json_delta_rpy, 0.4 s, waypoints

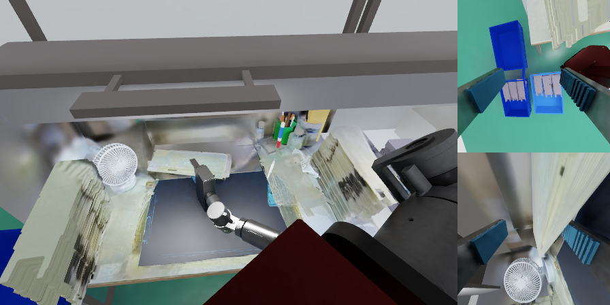R 572 -300 69, 97 -19 -18, -15 14 -98, 73. L 404 375 337, 29 -3 -96, -64 -75 -17, 74. Base. Head -39 45. Camera 39 -48 739, 55 -45 -71, -63 -78 0

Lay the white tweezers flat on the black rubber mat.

{"right": {"position": {"x": -7.6, "y": 1.2, "z": 4.6}, "rotation": {"roll": -0.6, "pitch": -0.2, "yaw": 0.1}, "grip": 1.00}, "left": {"position": {"x": 0.0, "y": 0.0, "z": 0.1}}, "head": {"pan": 0.0, "tilt": -0.1}}
